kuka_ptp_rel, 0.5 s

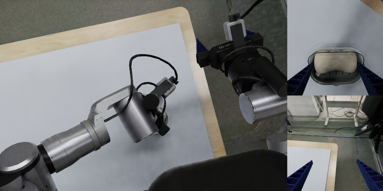R joints 2 -8 1 -120 -12 56 -94, 439 -222 227, 81 11 -58, 12 -99 -2, 103. L joints -48 22 -72 -81 39 62 74, 303 -13 56, 13 -22 -97, -85 -53 0, 99. Camera 163 38 1125, 18 -4 -98, -22 -98 0

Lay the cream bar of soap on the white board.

L: PTP_REL {A1 -0.12, A2 1.05, A3 0.24, A4 -2.57, A5 -0.10, A6 1.43, A7 -0.95}
L: GRIP(86.0)
